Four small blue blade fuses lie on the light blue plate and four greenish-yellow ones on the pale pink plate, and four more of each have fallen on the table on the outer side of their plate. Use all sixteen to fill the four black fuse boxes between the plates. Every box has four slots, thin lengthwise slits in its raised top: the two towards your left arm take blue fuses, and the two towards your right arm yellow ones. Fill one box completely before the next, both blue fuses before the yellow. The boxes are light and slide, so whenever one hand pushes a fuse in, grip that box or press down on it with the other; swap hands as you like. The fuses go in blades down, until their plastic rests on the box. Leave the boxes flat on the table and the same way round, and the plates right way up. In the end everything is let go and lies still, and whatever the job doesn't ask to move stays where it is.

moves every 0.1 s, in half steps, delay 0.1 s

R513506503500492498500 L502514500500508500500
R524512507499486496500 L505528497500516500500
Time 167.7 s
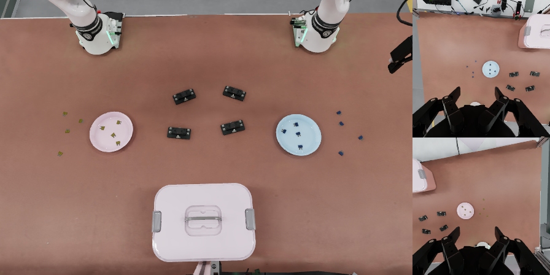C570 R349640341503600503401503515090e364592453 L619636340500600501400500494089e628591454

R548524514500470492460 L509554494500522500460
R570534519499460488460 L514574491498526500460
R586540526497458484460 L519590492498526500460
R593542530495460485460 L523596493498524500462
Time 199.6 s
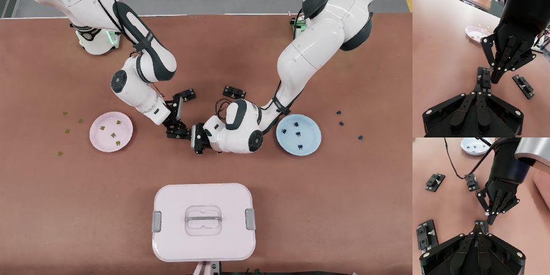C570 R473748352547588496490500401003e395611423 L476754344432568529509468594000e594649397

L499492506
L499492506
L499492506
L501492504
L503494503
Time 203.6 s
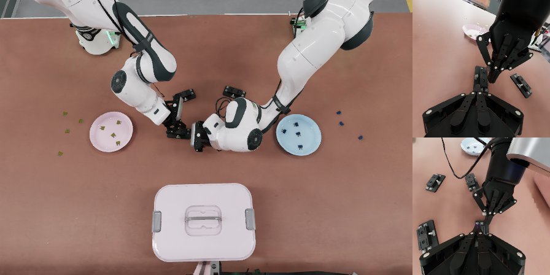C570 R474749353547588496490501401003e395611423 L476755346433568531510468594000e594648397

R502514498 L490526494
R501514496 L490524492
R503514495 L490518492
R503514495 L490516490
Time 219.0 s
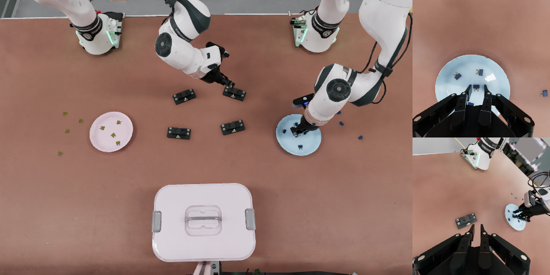C570 R523726388561578512562463431019e400610428 L595760348500600501595500532035e625606419

L495502489
L496502491
L497502495
L497502497
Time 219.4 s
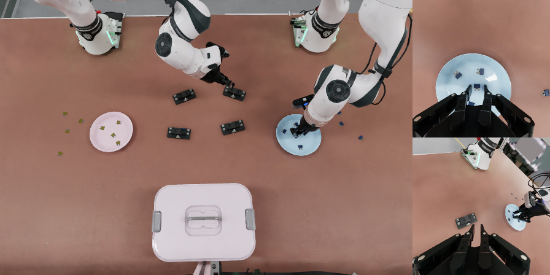C570 R523726388561579512562463431019e400610428 L595760347500600501595500532035e625606418

L499502496
L499502496
L499502496
L497502497
L497502497
L497502497
L497502497
L499502496
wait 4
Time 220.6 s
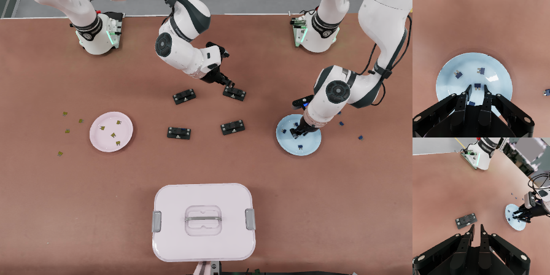C570 R523726388561579512562463431019e400610428 L594760347500600501595500532035e625607418

hold
L500498500500502500465
L500498500500502500465
L500498502500502500466
L497500503500502500481
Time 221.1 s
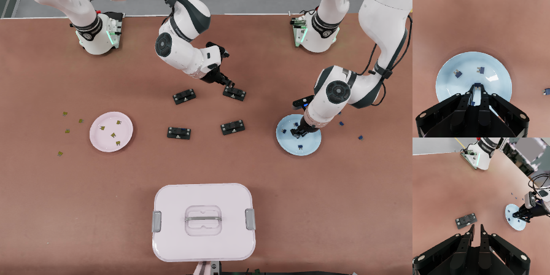C570 R523726388561579512562463431019e400610428 L595760346500600501595500532016e625607418

L497500503500502500484
L498500502500500500484
L499486504500500500484
L497472505
L490448510508496506490
L481422517517492513490
L456398532528488523490
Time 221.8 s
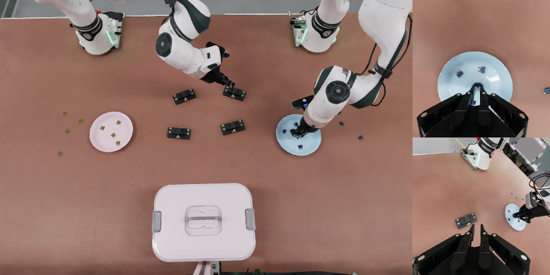C570 R523726388561579512562463431019e400610428 L594758346499600502594500533016e625606419

L438384543533488529490
L425396550531488530490
L420414553529490528490
L416432554528490526490
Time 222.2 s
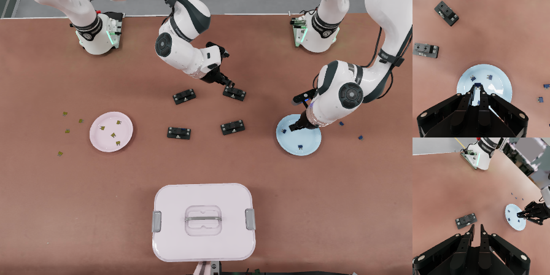C570 R523726388561579512562463431019e400610428 L584744351487597518590505542016e627602424

L436456543521494522490
L433464542521496522490
L428466543522494524490
L414464548527492527490
